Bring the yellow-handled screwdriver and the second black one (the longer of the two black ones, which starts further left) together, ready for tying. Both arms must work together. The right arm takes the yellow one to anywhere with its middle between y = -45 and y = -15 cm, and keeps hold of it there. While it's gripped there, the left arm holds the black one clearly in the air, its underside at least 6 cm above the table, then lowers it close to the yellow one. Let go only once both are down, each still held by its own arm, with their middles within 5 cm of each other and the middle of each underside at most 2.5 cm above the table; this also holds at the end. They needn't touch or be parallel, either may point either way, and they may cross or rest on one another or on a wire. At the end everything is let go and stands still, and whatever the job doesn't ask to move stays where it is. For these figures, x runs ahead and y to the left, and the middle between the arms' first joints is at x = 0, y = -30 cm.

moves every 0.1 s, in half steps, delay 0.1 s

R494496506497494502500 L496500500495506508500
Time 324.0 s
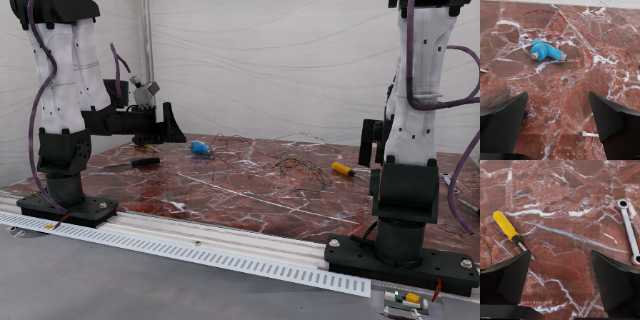C516 R591566454534535587593501463089 L455559498561518577579482441089

R488494515495488503500 L489500502491510512500
R481486526493480507494 L483496506486520523492
R476470541495472508494 L483486511484528531492
R475458551495466508490 L484494505478536537487
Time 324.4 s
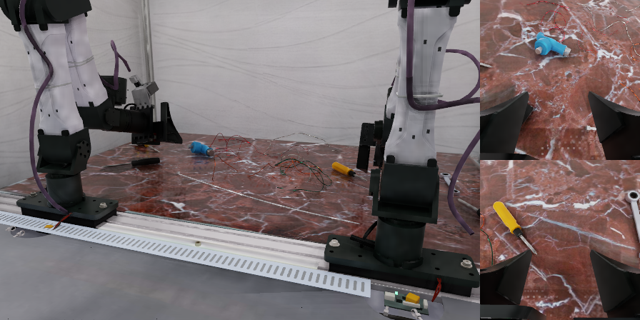C516 R589569454529541587594503467086 L452559500561525575579483441085

R473462547493464507494 L485510491469540541492
R470472542488462507490 L484528477463542542488
R466476540486462508493 L482530471460542541493
R465480538487460510489 L481528469462544540488
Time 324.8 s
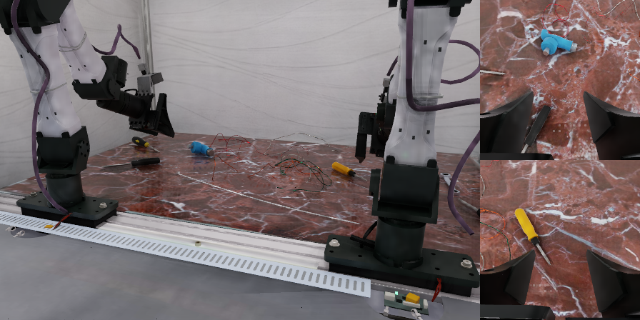C516 R585564461513545588598506482075 L449556504564543564573492432071

R467484537486460511493 L478528469462542540493
R465494534484460512488 L475530468460542539488
R463498532483460511492 L475526468462542538493
R463498532483460511487 L474526469462542538489
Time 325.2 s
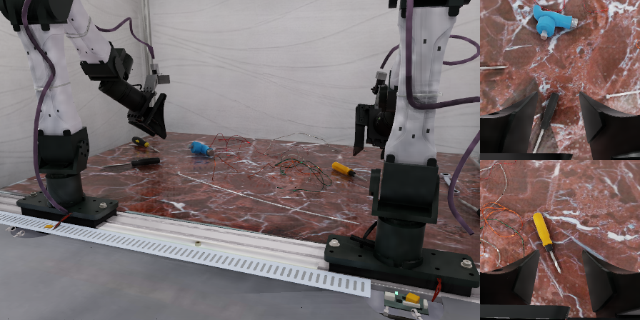C516 R581562467496550586599511498061 L446558505563564545562494422058

R462498533486460511492 L472526470465540538493
R461500532486462511488 L472526470468536539491
R462502526487464510493 L474524469470534535495
R466502521489468509495 L478518472474530530500
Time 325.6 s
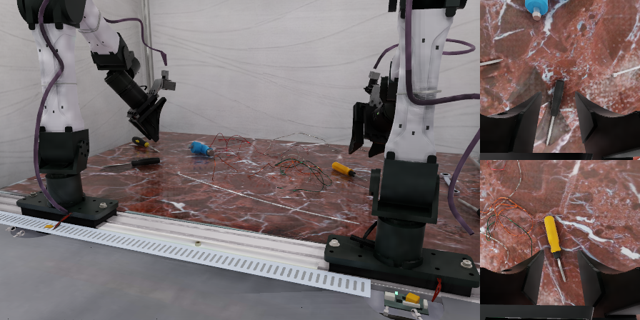C516 R578563472481556580598517512047 L442561505555579525551492414046

R468500517494472509500 L488514472477526524500
R470498516495474508500 L493510474480524522500
R470498516497476507500 L495508477483520518500
R472496520499476506500 L496506482483520518500
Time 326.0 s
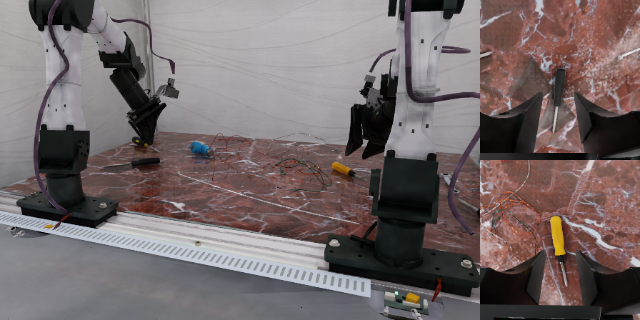C516 R575565474471560575596522520045 L439564504547587513543490410045

R470494521499476506500 L497506483483518515500
R473492517500480504500 L498504485486516511500
R477490512502484503500 L501500483488512507500
R479488508502486503500 L503498482492510505500
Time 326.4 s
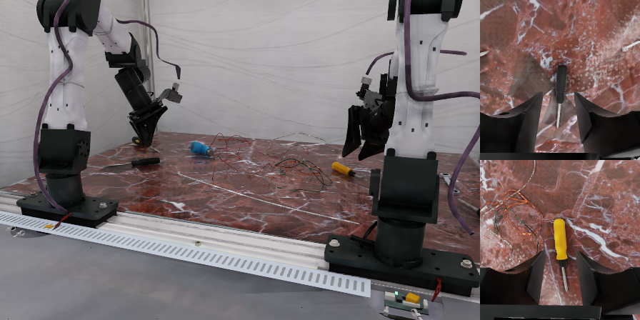C516 R574566476465561572594524525045 L438565504542591506539488409045

R484486508504488502500 L505494485494508501500
R485486510504490502500 L507494489496506500500
R486486511504490502500 L507494489494506499500
R487486510503492501500 L508494490496506500500
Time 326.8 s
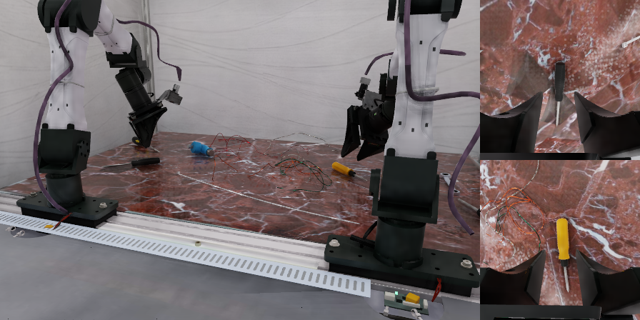C516 R573566476463560571593525527045 L438565503540591504537488408045

R490492506503494501500 L506496494
R494498501 L504500495
hold
hold
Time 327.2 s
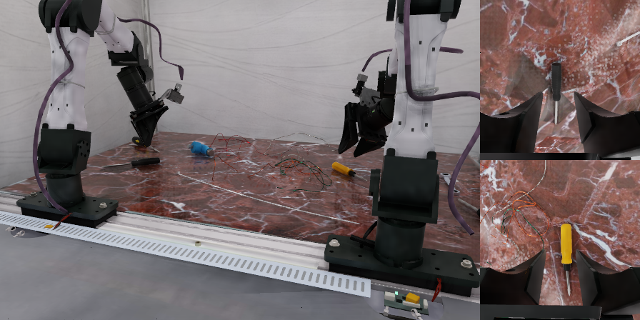C516 R571564477461559570592525531045 L439565502540592502535486407045

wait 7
R501522497500500500500 L503518501
R500538496503498501500 L507534500501502497500
R500544496 L507542500
R499546494 L507548496
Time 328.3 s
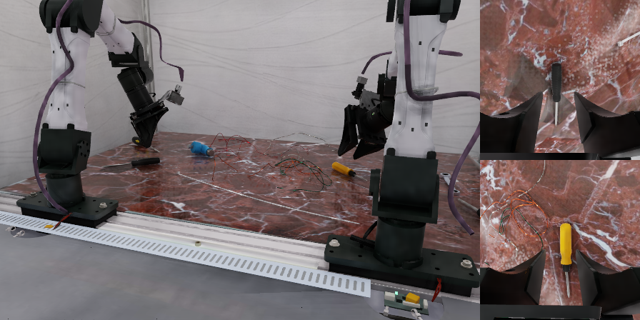C516 R571567477460559570592525531045 L439566502540592501535486407045

R502532499506496499500 L507542496
R505522504508496497500 L508534497501504497500
R504518502508496497500 L509530499
R503520501506498499500 L508528497
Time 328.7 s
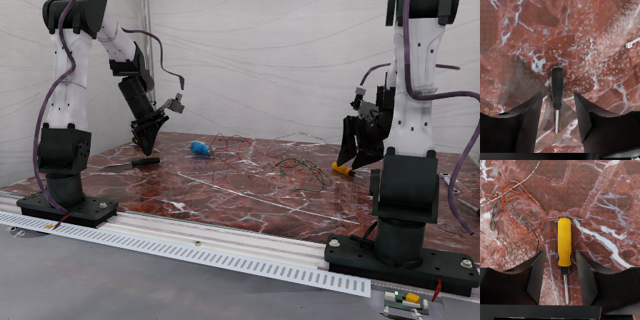C516 R571573477459560569591525532045 L439571502540592500535485407045

R502520499 L507528496
R503522498 L507528493
R503520498 L506526494
R503514498 L506520491
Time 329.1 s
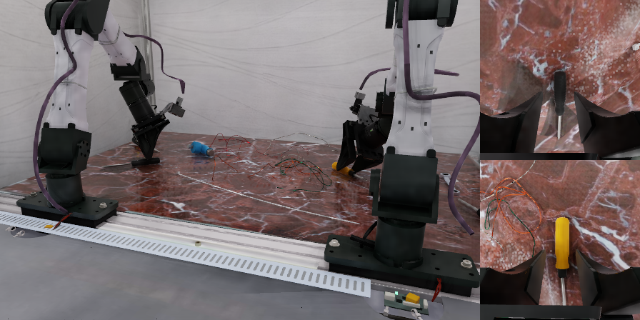C516 R571575477459559570591525533045 L439574503540592500534486407045

R504512495 L506516491
R502512492 L507510493
R504512491 L506510491
R501512490 L506510491
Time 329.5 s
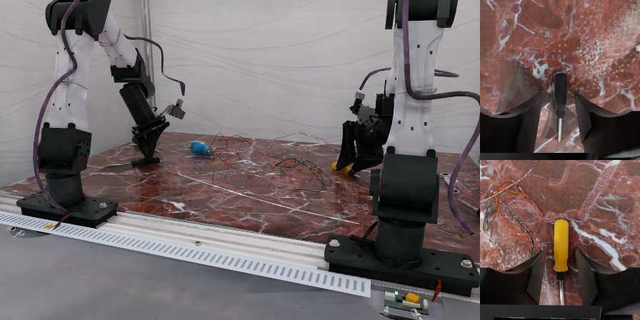C516 R571575478459558570591524534045 L439575503540592501534486407045

R504512491 L506510491
R501512490 L506508491
R501512490 L504504495
R501512490
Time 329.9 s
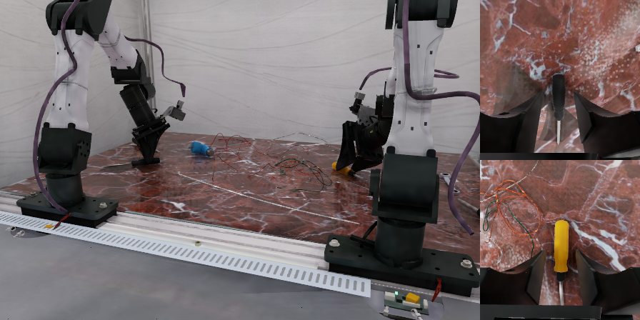C516 R571575478459557571591523535044 L440577502540592500534485407045

R501512490
R501512490494502501500
R501510490494502501500
R501510490494502501500
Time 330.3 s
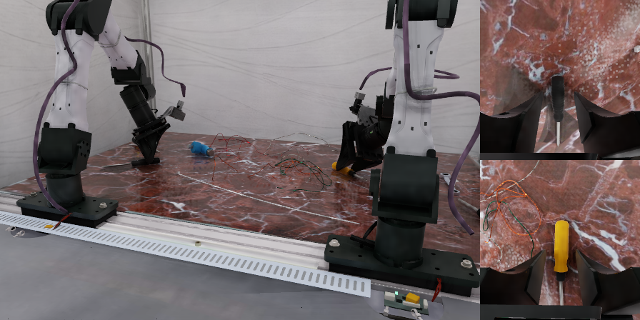C516 R571575478458556571591523535044 L440577502541591500533485407045

R499510491494502501500
R499510491494502501500
R499510491494502501500
R501510490494502501500
R499510491
R499510491494502501465 L500500500500500500464
R499510491494502501465 L500500500500500500464
R499508494497502502475 L500500500500500500475
R498504497497500502489 L500500500500500500490
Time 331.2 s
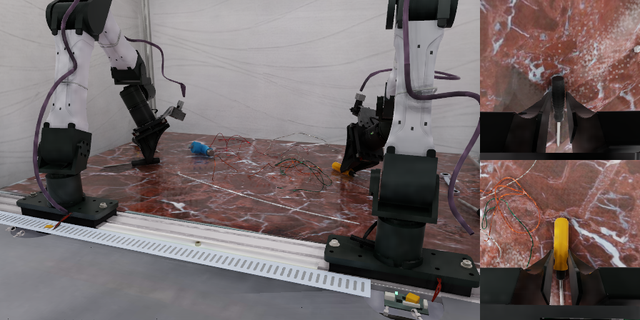C516 R571576477459557571591523535020 L440577502541591500533485407020

R498504497497500502489 L500500500500500500490
R498504497497500502489 L500500500500500500490
R494488499 L501484502
R489470502 L505470504501498502490
R472438512497510502490 L519444512501484502490
R456406525498520501490 L532418518501472502490
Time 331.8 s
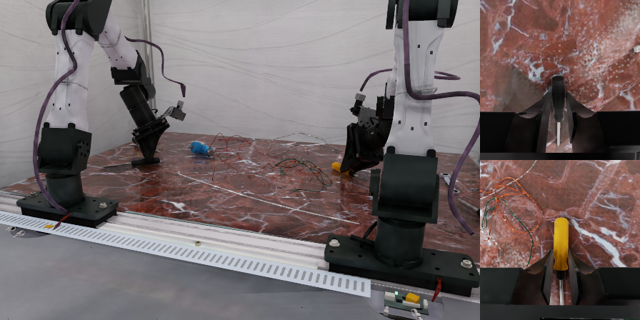C516 R571576477459557571591524534020 L440576501541591499533485407020

R436380545502534499490 L550400530503460501490
R419356567510542496490 L557392535506452501490
R446368569518534496490 L537412526507460503490
R458372576522538498490 L534426524505462504490
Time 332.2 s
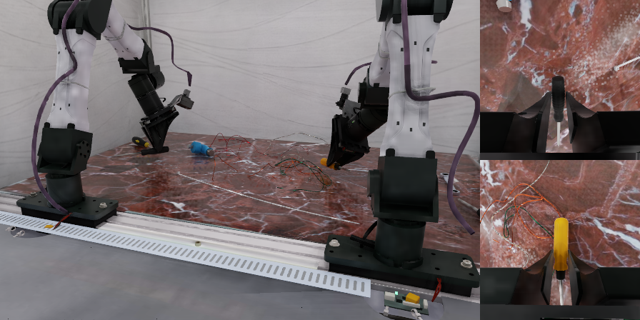C516 R559571476466566567594526522020 L448568505542591504545484412020

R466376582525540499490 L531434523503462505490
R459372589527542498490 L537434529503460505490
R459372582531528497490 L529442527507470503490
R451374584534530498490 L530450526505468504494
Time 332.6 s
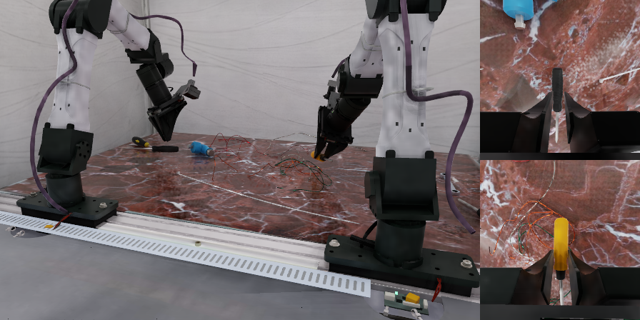C516 R553567481478569569597524506020 L453561507540591509556483419012

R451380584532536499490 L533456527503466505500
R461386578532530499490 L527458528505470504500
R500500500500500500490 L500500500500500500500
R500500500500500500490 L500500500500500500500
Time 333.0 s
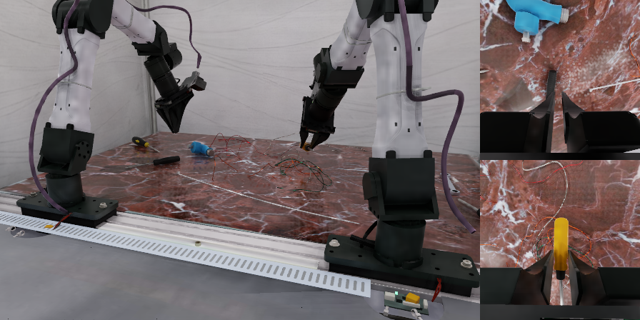C516 R545562485487568572598521498020 L458556509539591514564484425008

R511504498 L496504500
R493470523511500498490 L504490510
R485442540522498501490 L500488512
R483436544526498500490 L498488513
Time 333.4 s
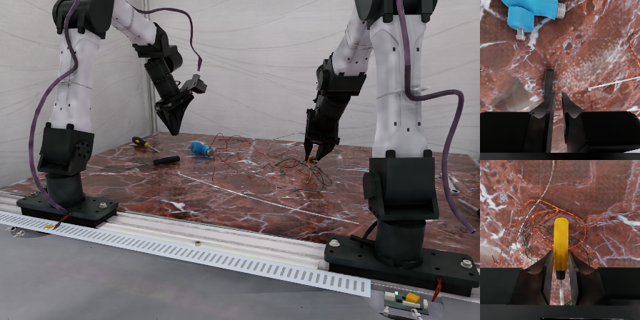C516 R549570479489576564598520493020 L458558507539591511563482425008

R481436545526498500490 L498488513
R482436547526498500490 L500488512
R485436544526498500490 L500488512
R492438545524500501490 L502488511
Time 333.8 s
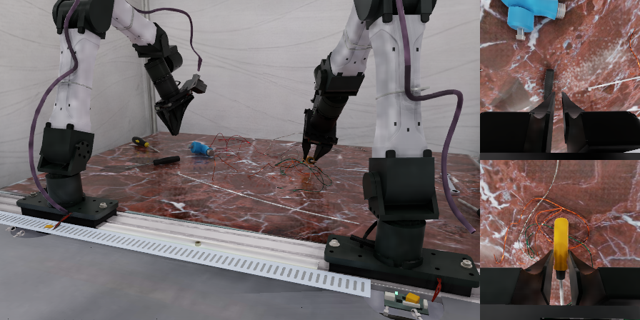C516 R547570480488576564598520495020 L458558507539591511563482425008

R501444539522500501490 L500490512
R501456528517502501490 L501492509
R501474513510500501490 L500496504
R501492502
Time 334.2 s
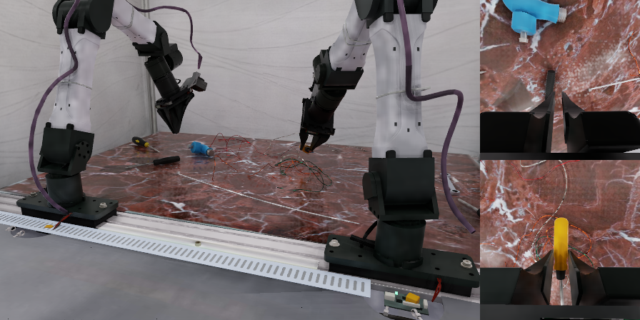C516 R546562485487569572598521497020 L459557508539591513563483424008

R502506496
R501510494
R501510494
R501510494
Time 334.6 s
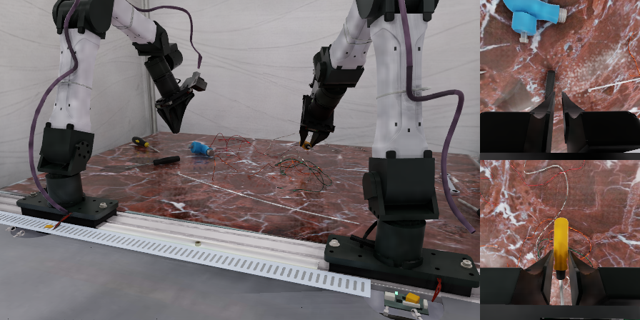C516 R546561486488567573598521498020 L459557509539591513564483425008

R501510494
R501510494
R501510494
R501510494
R501510494 L480508491499508510526
R501508494 L464516480500516519526
R501508494 L457538473496524528529
R500508496 L454560465494530536512
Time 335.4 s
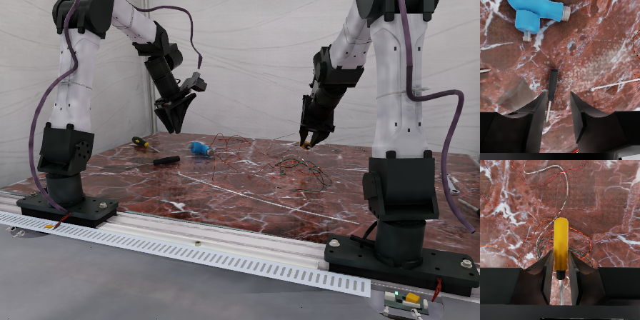C516 R546561486488567573598521498020 L457557509536592514563487423035

R500508496 L460578462492528536507
R500508496 L467586462490526532500
R501506497 L479580470490522525500
R501506497 L487570480493518516500
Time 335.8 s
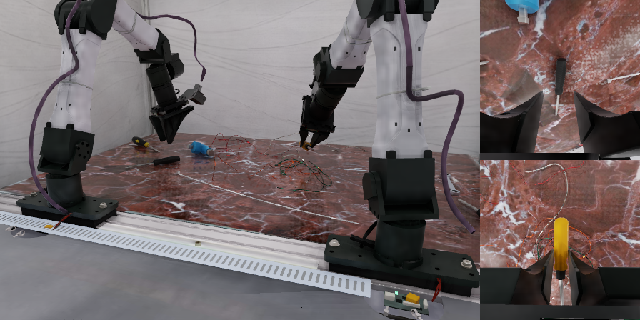C516 R546561485488568572598521498020 L452565506524597510557494418044

R501506497 L492558486496514509500
R501506497 L494550487496510505500
R501506497 L496546486496508505500
R501506497 L498540485493508504500
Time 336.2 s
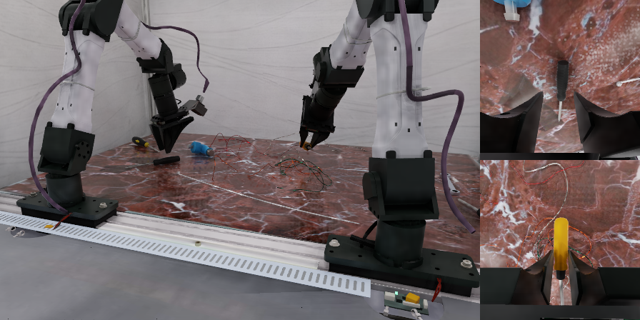C516 R546561485488568572598521498020 L451571506521597509554496416044

R499506498 L497538483493508504500
R499504498 L497538483493508504500
R499504498 L496542482493508504500
R502504499 L496544479493508504500
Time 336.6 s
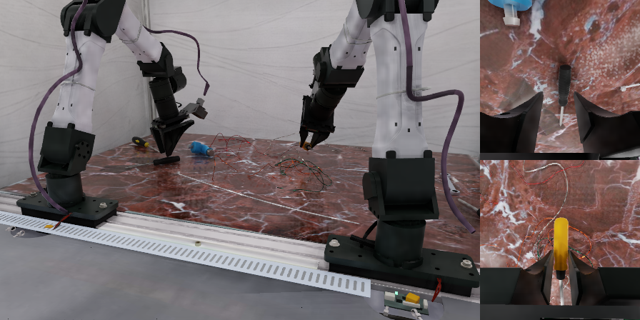C516 R546561485488568572598521498020 L451573506521597510554497416044

R502504499 L496538479492508505500
R502504499 L496532479492506505500
R499504498 L497526480493506504500
R499504498 L497522480493506504500
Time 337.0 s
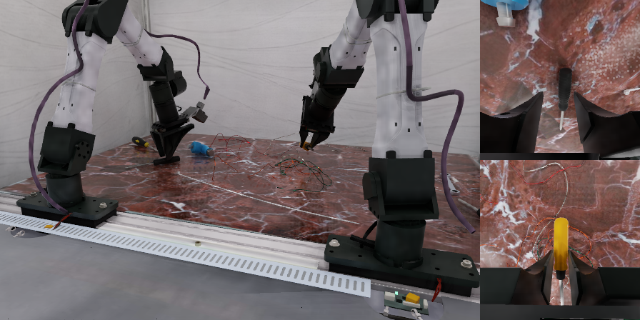C516 R546562485488568572598521497020 L451575506521597510554497416044

L497522480493508504500
L496522479492508505500
L496520479493506504500
L497514483495504503500
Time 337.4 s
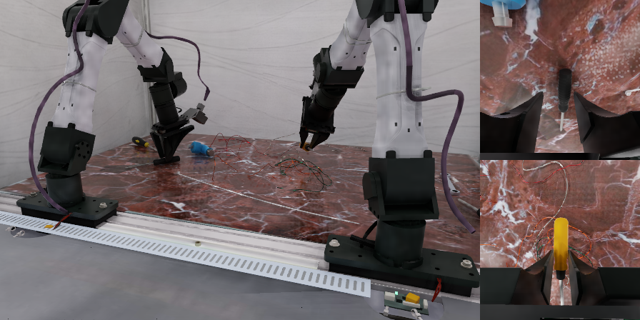C516 R546562485488568572598521497020 L450577506520598509553496415044

L498506489
hold
hold
hold
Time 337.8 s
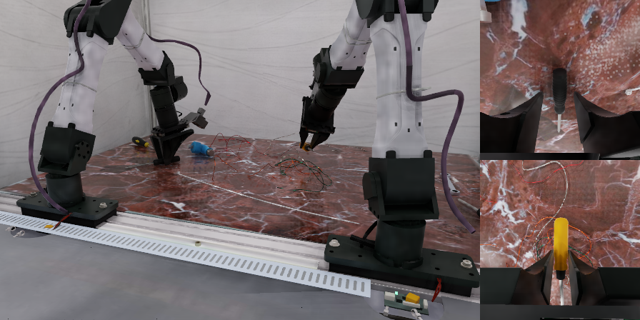C516 R546562485488568572598521497020 L450579504519598506552495415044

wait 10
L501500502
L501502502
L501502502500500500465
L501502502500500500465
L501502502500500500476
L501502502500500500490
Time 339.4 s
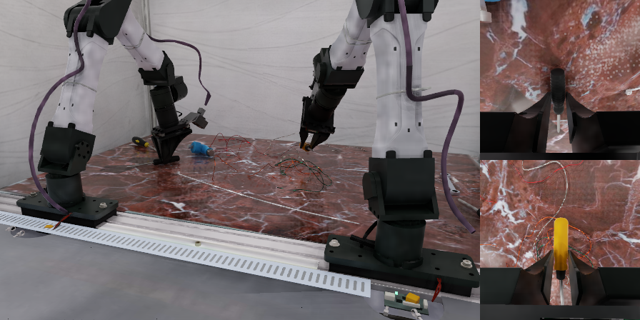C516 R546562485488568572598521497020 L450579504519598506552495415019

L501502502500500500490
L501502502500500500490
R493484497 L501484497499498498490
R484470493 L499466491500494500490
R473446484 L498454482500480500490
R459418476 L498442473502468499490
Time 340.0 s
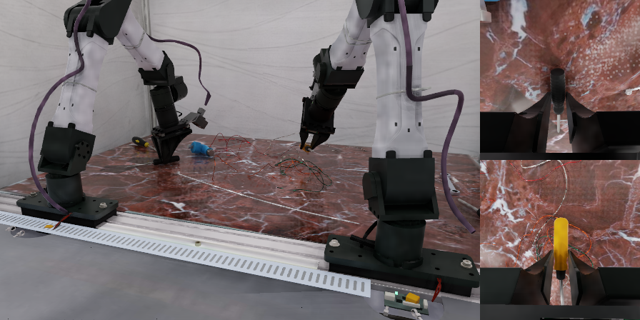C516 R546563484488570571598520497020 L450578503519598506552495415019

R458404481506502501490 L496440474503466498490
R448394481511500503490 L493444466502462499490
R444398478513502502490 L488458454497460499490
R442414470511500503490 L486472447494460501490
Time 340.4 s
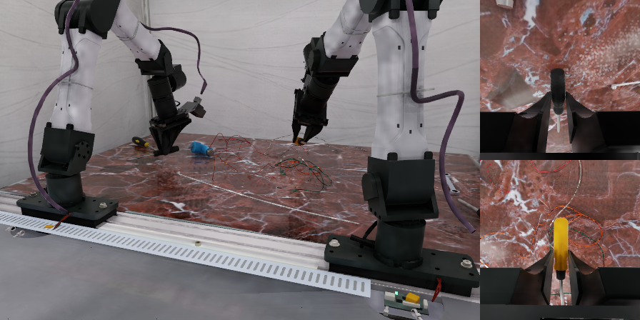C516 R540556479486571569598520499020 L450571502519597512563497423019

R431428465511496503490 L486474443494458501490
R429438462512494504490 L488472446496456500490
R432452460511494503490 L490472450498458501490
R428466456509492504490 L487472449500456500490
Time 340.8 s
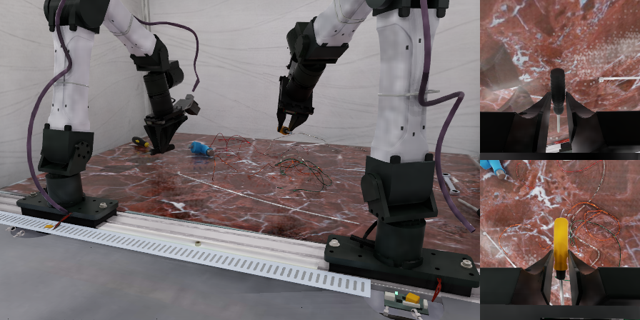C516 R529548474482568571598521504020 L449568495516598513576496435019

R426474457509492504490 L488476446500456500490
R429476462512492504490 L486480447498458501490
R427476465515492505490 L487480449498456501490
R423472470519492507490 L487482449498456501490
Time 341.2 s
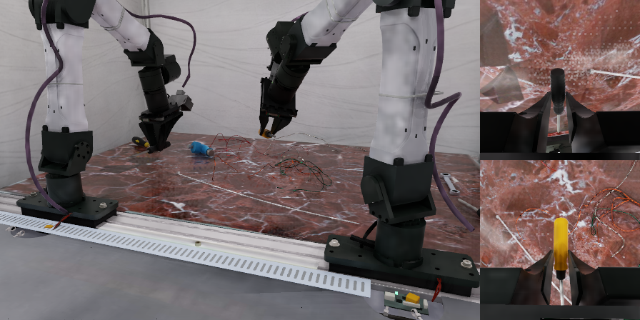C516 R517549466477568569597520512020 L448565489514598516586496449019

R425466478520492509490 L484484448498456501490
R419470480520492509490 L483486447498456501490
R418472482521492511490 L483486447498454501490
R422476485520494509490 L484488448498456501490
